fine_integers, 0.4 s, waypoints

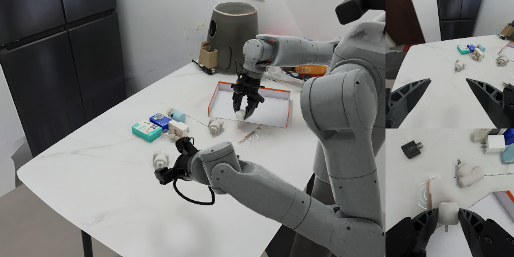R 391 -160 60, 5 25 -97, 98 -21 0, 39. L 361 302 142, 78 -24 -58, -29 -96 0, 79. Camera -123 860 817, 48 -65 -59, -80 -59 0
39114,-16031,5982,-23076,-18543,-3019,3868,36116,30223,14184,26496,-3838,13657,7880

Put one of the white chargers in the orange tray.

41971,-29831,5649,-22802,-18839,-2944,1990,36116,30223,14184,26496,-3838,13657,7880
